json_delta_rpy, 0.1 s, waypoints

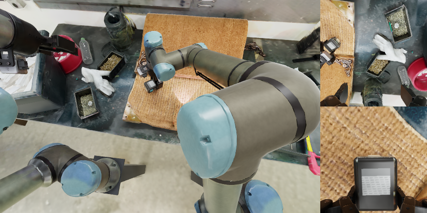R 512 113 49, -4 6 -100, 82 57 0, 65. L 375 363 430, 48 0 -88, -5 100 -2, 87. Camera 75 1 766, 38 9 -92, 10 -99 -5

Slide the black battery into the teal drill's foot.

{"right": {"position": {"x": -10.5, "y": -37.5, "z": 36.4}, "rotation": {"roll": 7.8, "pitch": -4.1, "yaw": -9.8}, "grip": 0.29}, "left": {"position": {"x": 24.6, "y": -66.1, "z": -44.4}, "rotation": {"roll": -7.9, "pitch": 16.0, "yaw": 19.6}, "grip": 0.92}}
